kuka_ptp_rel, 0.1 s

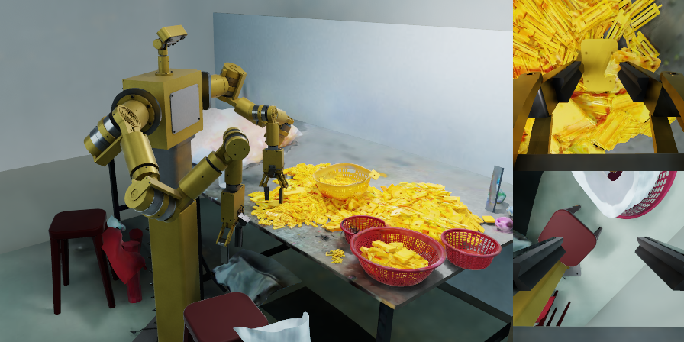R joints -49 41 86 -99 58 136 29, 417 -462 117, -4 0 -100, -1 -100 0, 90. L joints 25 82 -19 -97 -63 106 -9, 351 157 38, 5 -5 -100, -100 -7 -5, 50. Camera 940 -1675 873, -32 88 -34, 94 34 0

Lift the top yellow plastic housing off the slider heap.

L: PTP_REL {A1 0.14, A2 -0.02, A3 0.12, A4 0.08, A5 0.17, A6 -0.19, A7 0.09}
L: GRIP(50.5)
